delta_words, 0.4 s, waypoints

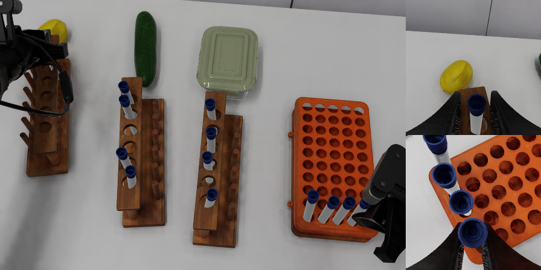R 232 650 234, -42 87 26, 54 1 84, 11. L -275 614 530, 9 55 83, 100 -6 -6, 23. Camera 739, 0 87 49, 100 0 0

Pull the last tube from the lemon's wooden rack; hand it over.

R right 1 down 10 away 1 tipaway 0 open 15 L away 1 tipaway 0 close 15
